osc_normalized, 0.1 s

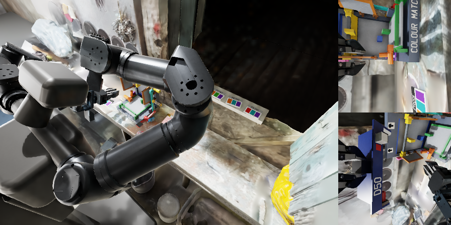R 354 136 414, 61 59 -53, -54 80 28, 26. L 361 217 143, 92 -1 -39, 1 100 -1, 18. Camera 12 -461 824, 48 41 -77, 65 -76 0

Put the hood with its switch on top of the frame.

[0.073, 0.010, -0.128, -0.113, 0.109, -0.134, 0.83, 0.000, 0.000, 0.000, 0.000, 0.000, 0.000, 0.66]
